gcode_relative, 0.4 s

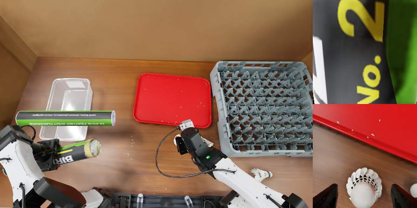R 275 -74 88, 55 20 -81, 33 -94 0, 56. L 162 449 134, 0 -7 -100, 98 19 -1, 68. Camera 75 54 891, 41 0 -91, 3 -100 1

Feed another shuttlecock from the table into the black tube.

T1 G91 G1 X3.2 Y1.1 Z-7.4 A-0.1 B0.1 C0.0 S55.9
T2 G91 G1 X0.0 Y0.0 Z0.0 A0.0 B0.0 C0.0 S27.5
